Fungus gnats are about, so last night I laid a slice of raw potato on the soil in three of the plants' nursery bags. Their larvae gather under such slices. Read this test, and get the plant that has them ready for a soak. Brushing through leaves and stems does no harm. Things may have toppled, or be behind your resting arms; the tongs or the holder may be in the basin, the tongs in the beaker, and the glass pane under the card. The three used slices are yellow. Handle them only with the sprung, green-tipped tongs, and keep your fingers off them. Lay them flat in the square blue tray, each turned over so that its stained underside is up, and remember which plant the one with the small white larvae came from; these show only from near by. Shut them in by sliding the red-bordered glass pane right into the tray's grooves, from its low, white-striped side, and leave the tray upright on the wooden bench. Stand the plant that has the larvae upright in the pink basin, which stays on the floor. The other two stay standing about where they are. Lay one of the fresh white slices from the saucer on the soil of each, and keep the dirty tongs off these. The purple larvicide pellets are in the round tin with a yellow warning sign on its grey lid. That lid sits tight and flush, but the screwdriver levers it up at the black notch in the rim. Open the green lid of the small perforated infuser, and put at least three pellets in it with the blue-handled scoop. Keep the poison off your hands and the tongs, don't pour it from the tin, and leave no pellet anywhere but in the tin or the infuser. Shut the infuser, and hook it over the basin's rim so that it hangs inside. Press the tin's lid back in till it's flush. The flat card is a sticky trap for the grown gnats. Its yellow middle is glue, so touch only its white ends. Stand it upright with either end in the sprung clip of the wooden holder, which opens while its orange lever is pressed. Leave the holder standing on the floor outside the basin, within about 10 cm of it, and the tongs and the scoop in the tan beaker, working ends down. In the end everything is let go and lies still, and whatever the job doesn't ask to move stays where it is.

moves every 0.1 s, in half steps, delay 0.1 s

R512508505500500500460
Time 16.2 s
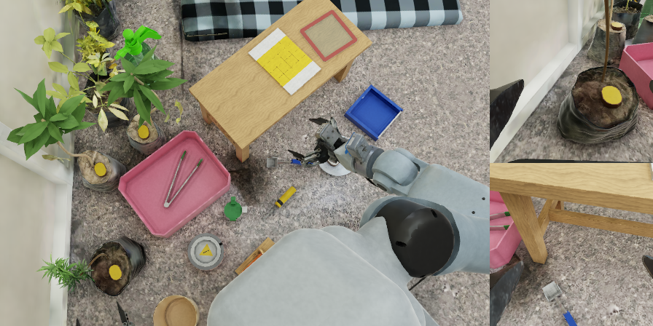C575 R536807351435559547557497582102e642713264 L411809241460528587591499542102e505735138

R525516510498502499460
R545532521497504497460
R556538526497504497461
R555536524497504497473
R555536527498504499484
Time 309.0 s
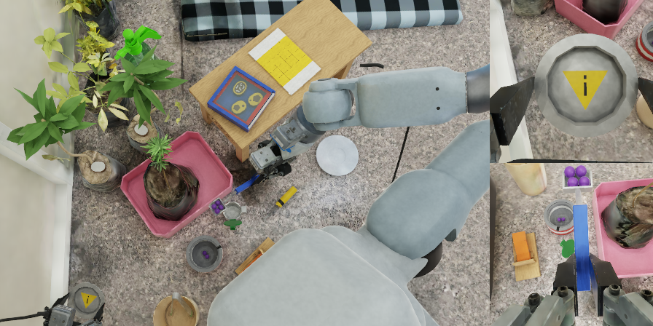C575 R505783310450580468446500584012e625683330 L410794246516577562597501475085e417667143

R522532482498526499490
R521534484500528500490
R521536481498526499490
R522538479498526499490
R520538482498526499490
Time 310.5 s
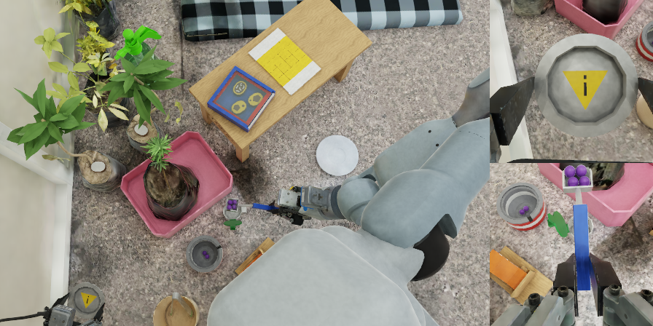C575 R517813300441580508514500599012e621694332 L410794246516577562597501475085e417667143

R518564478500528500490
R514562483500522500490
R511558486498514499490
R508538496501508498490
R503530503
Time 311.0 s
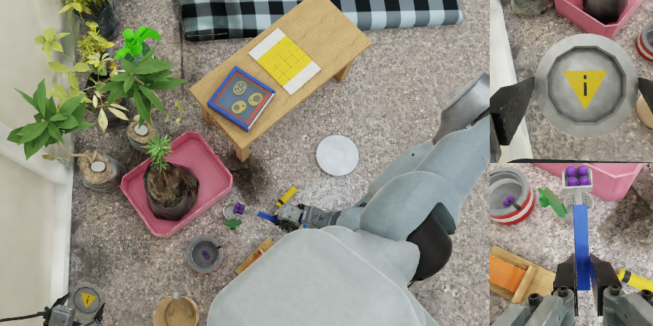C575 R520827296443580519532501595012e616711330 L410794246516577562597501475085e417667143

R500530503
R499526504
R500522503
R499520504
R499518504
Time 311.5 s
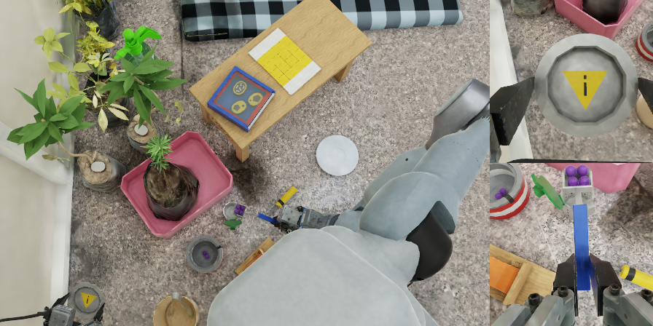C575 R520832296443580519533500595012e614715330 L410794246516577562597501475085e417667143

R499516504
R499514504
R499514504
R499514504
R497508503
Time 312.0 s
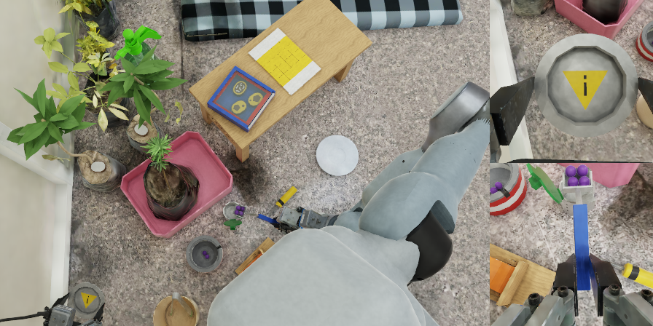C575 R520836296443580519533500595012e613717329 L410794246516577562597501475085e417667143

R497504503
R497502503
R499502504
R498500506
R498500506
R499500504
hold
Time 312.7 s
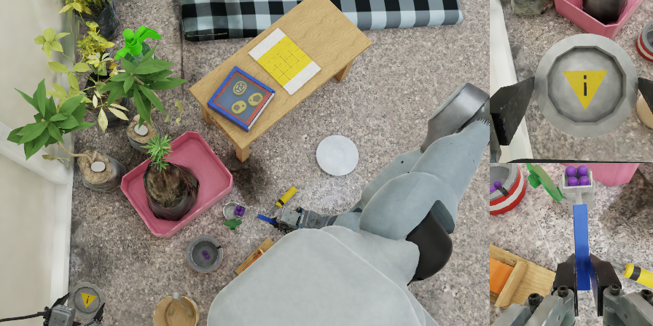C575 R520837296443580519533500595012e613718329 L410794246516577562597501475085e417667143

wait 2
R499504502500500497490
R499508502498500496490
R496502502496500492490
R496498502496500486490
R489488501494500485490
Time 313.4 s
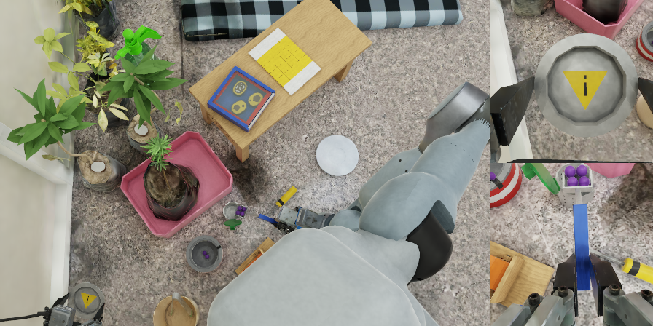C575 R521838296448584518533500594012e612718330 L410794246516577562597501475085e417667143

R486482501494500485490
R489482501494500485490
R489482501494500485490
R487482503494500485490
R487482503493500486490
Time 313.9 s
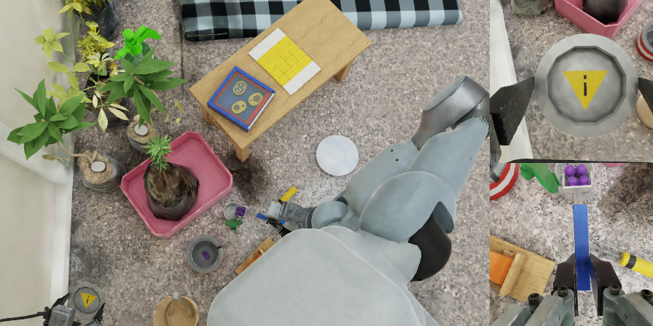C575 R520836297462591513533500594012e610717332 L410794246516577562597501475085e417667143

R487482503495500488490
R487484503496498489490
R484484500496498489490
R486486504496500489490
R485484503496500489490
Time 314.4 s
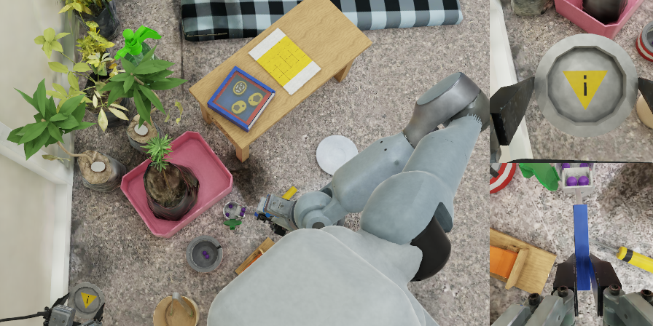C575 R518833297475596508533501594012e606718334 L410794246516577562597501475085e417667143

R486484504496500489490
R485484503496500489490
R486486504496498489490
R486488504496498492490
R489490507498500493490e464492525
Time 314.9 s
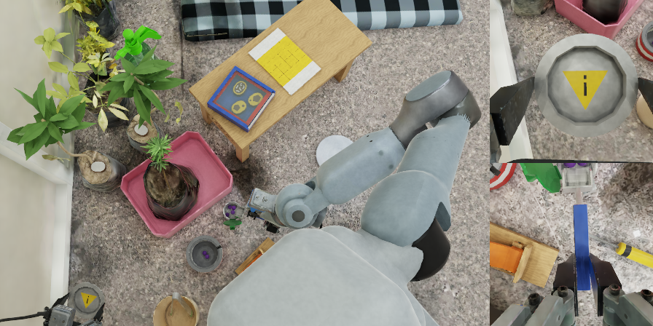C575 R516830297485599504533501594012e600720337 L410794246516577562597501475085e417667143

R493494505e467486527
R496496505
hold
hold
R503496500
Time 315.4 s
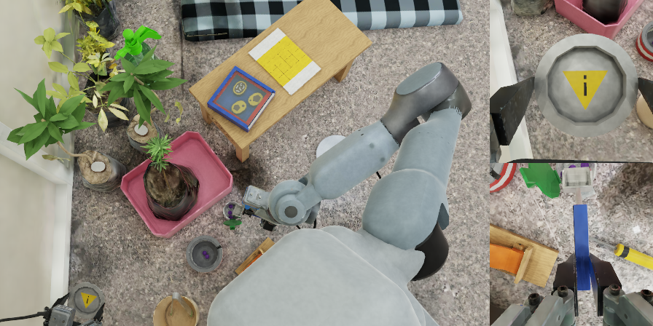C575 R515829298487599504533501594012e597718340 L410794246516577562597501475085e417667143

R504492498502500501490
R511474496504500508490e514470509
R519460492504500514490e532456505
R522460489503498513490
R516468487502498510490
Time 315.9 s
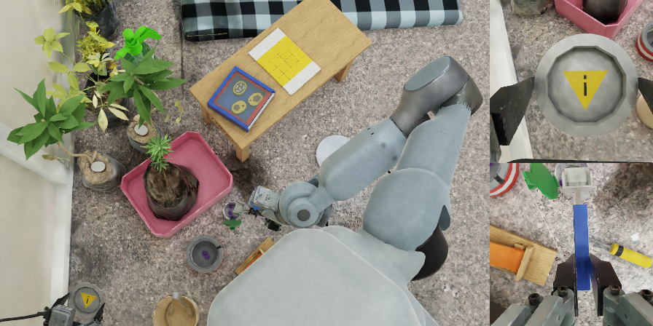C575 R518823298480598507533500594012e600714340 L410794246516577562597501475085e417667143

R508482491
R506494492
R503498497
hold
hold
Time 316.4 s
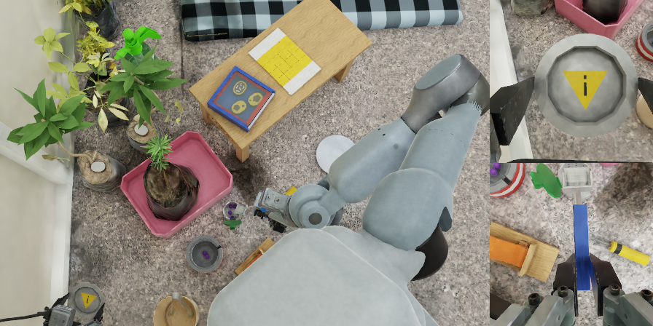C575 R519820297477597508533500594012e604710340 L410794246516577562597501475085e417667143

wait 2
R506496499500494500490
R510490500500488500490
R517482504503478500490
R522474505506468502490
R523474503505466504490
R522476502505466504490
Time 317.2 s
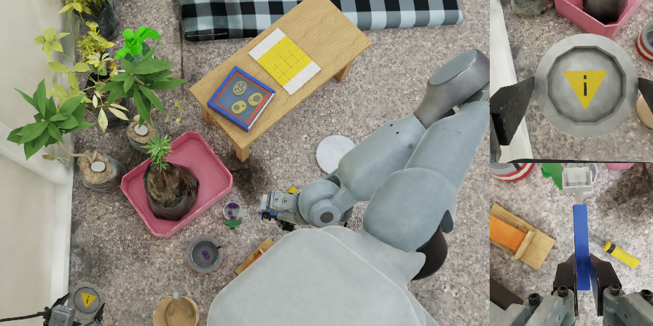C575 R523816297474597505511498599012e610702339 L410794246516577562597501475085e417667143

R519478502506466505490
R519480502505466507490e528448492
R517482501506466508490e527448489
R515482504508466509490
R514484499508468509490
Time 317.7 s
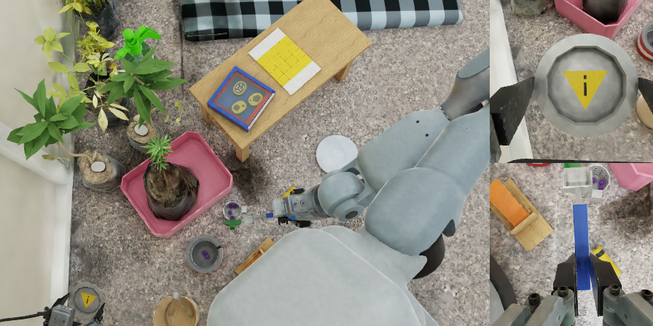C575 R527811297467594501479492597012e618691335 L410794246516577562597501475085e417667143

R514484501508470509490
R513486500508468509490
R512486502510468510490
R510486500508470512490
R512488502510470510490
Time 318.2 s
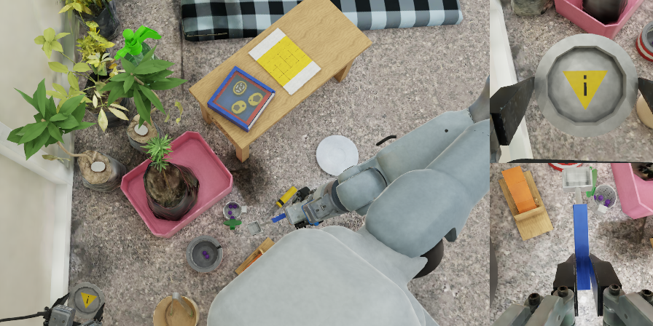C575 R529807297458591498455482588012e625683329 L410794246516577562597501475085e417667143

R512490505511468512490
R510490503513468513490
R513492503514470511490
R511492499513470513490
R510492498513468513490
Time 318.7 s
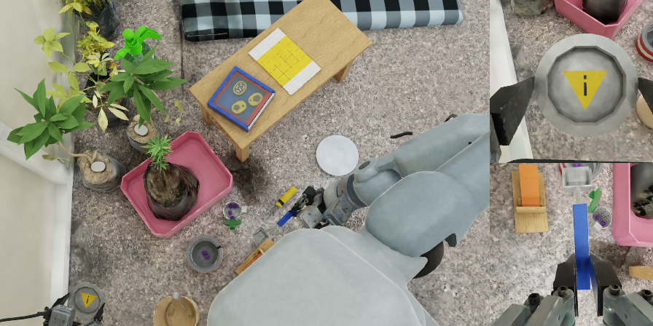C575 R530804296448585494435466568012e631676322 L410794246516577562597501475085e417667143

R511494499515470513490
R507494501515470513490
R506494499515470513490
R504492501517470514490
R506492499517470514490
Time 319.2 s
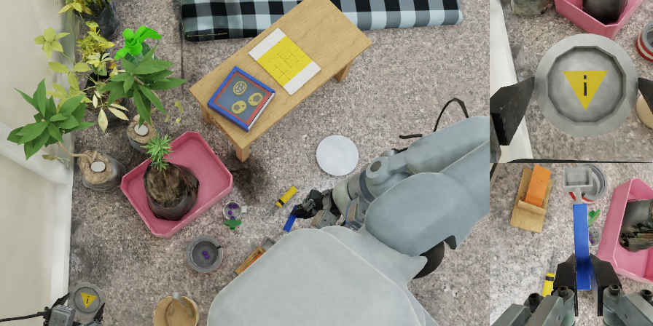C575 R531801295440579488424449542012e634672318 L410794246516577562597501475085e417667143

R504494498517472514490
R503494500517472514490e495492506
R501494496518472512490e494494508
R501496496518472512490
R495494493517472514490
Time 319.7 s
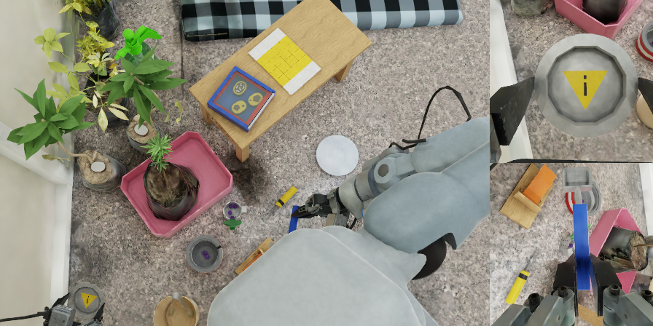C575 R531798293434573483425434509012e634670318 L410794246516577562597501475085e417667143

R497494495518472512490
R495494493518472512490
R494494492518472512490
R495498496512484507490
hold
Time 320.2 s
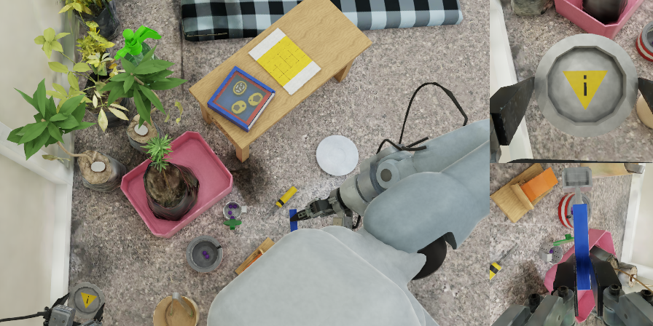C575 R530797291431569479433428483012e634670318 L410794246516577562597501475085e417667143

hold
hold
R494498495509488505490
R490494490518476510490
R486492489520472511490
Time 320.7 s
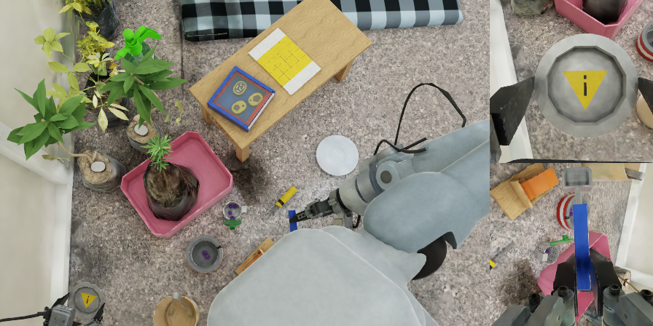C575 R530796290431568477438427471012e633671319 L410794246516577562597501475085e417667143

R485492487520472511490
R481490485521472512490
R478490482522474511490
R477490481521474509490
R477490478521472509490
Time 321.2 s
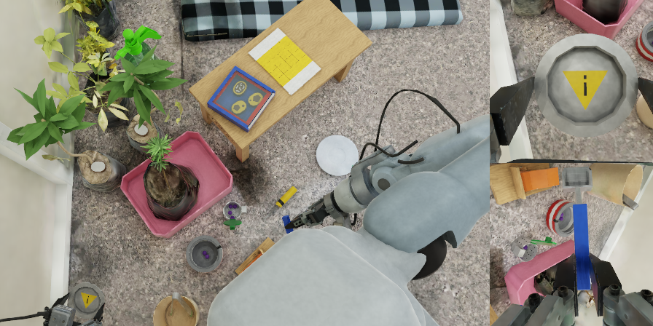C575 R527795286431567473453430446012e632672320 L410794246516577562597501475085e417667143

R474492478522472508490
R469492477521472507490
R465490474521472507490
R463490472522472505490
R460490467520470504490
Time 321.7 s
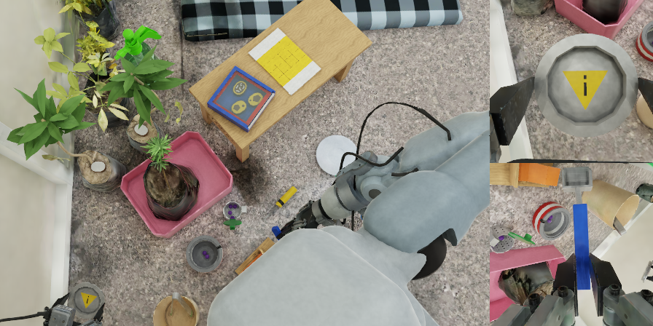C575 R521794280435570469473441424012e630677324 L410794246516577562597501475085e417667143

R455490466520470504490
R451490465520470504490
R449490461520468504490
R443490459517466504490
R442490457516468503490
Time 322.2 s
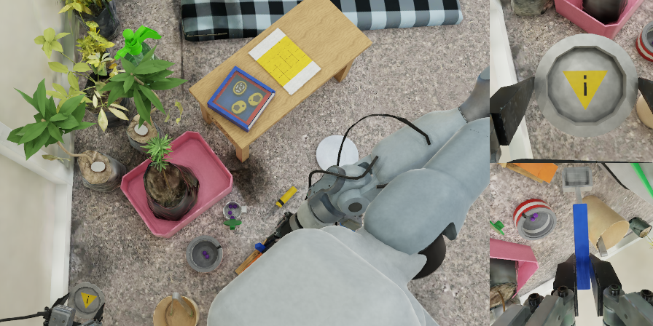C575 R511794271444575465497456410012e621689333 L410794246516577562597501475085e417667143

R437492456517468504490e430582538
R437492451515466504490e418586534
R459492469507480504490
R460496473507482504490
R454502468512476502490
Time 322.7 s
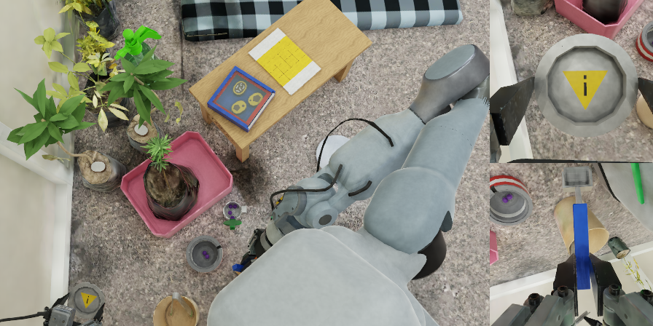C575 R499793261452579461521466408012e603706342 L410794246516577562597501475085e417667143

R454496470507480504490
R455498473507482504490
R448502465509476505490e385520530
R450496467508478506490e386504531
R453502475511478506490
